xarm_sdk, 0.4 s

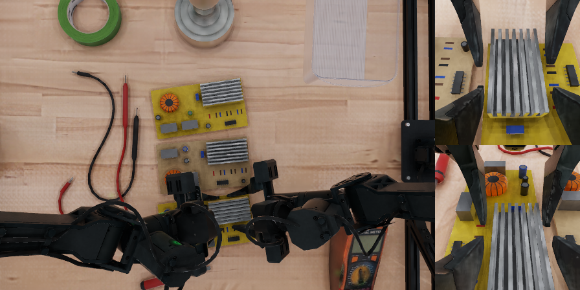R -112 -71 35, -13 83 -55, 99 15 -1, 57. L -119 -30 29, 9 -72 -68, -99 -13 0, 57. Camera -4 -11 704, 3 -4 -100, 1 -100 4
right.set_servo_cartesian([-112.1, -71.2, 35.5, -178.7, -56.8, 97.3])
right.set_gripper_position(609)
left.set_servo_cartesian([-118.9, -30.1, 29.3, 179.7, -46.8, -82.5])
left.set_gripper_position(611)

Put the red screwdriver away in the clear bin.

right.set_servo_cartesian([-120.6, -72.5, 62.4, -179.2, -53.9, 98.4])
right.set_gripper_position(551)
left.set_servo_cartesian([-113.7, 0.2, 70.3, 179.8, -47.1, -82.3])
left.set_gripper_position(618)
